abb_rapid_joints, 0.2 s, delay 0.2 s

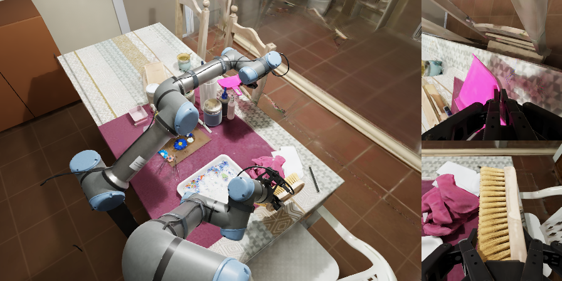R joints -57 -96 -134 -7 67 27, 555 -221 127, 62 -6 -78, -4 -100 5, 68. L joints -87 -153 -27 -88 126 -11, 876 372 138, -1 58 -82, 24 -79 -56, 7. Camera 79 -459 1082, 35 50 -79, 82 -58 0
T_ROB_R: MoveAbsJ [-56.6,-96.1,-134.4,-7.3,66.5,27.4], vmax, fine, tool0;
T_ROB_R: g_MoveTo 68.0;
T_ROB_L: MoveAbsJ [-86.8,-153.5,-26.8,-88.1,125.6,-11.2], vmax, fine, tool0;
T_ROB_L: g_MoveTo 6.5;

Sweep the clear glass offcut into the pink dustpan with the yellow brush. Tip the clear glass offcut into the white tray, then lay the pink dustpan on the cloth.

T_ROB_R: MoveAbsJ [-55.0,-94.4,-136.6,-4.6,65.3,23.9], vmax, fine, tool0;
T_ROB_R: g_MoveTo 28.3;
T_ROB_L: MoveAbsJ [-87.0,-150.9,-28.1,-87.4,125.4,-11.4], vmax, fine, tool0;
T_ROB_L: g_MoveTo 0.0;
